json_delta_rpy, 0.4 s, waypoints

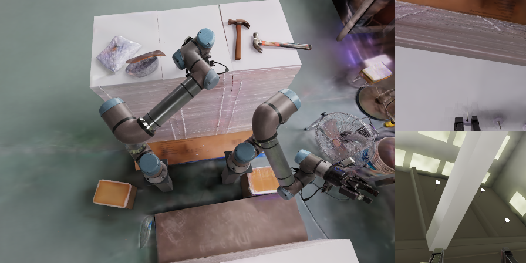R -333 -644 1205, -72 -50 47, 35 -86 -38, 62. L 467 -58 1122, 38 7 -92, -18 98 0, 10. Camera -340 44 2097, 38 -5 -92, -12 -99 0

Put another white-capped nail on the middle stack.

{"right": {"position": {"x": 0.1, "y": 0.1, "z": 0.0}, "rotation": {"roll": 0.1, "pitch": -0.1, "yaw": -0.1}}, "left": {"position": {"x": 1.4, "y": 0.0, "z": -5.8}, "rotation": {"roll": 0.1, "pitch": 0.2, "yaw": 0.1}, "grip": 0.00}}
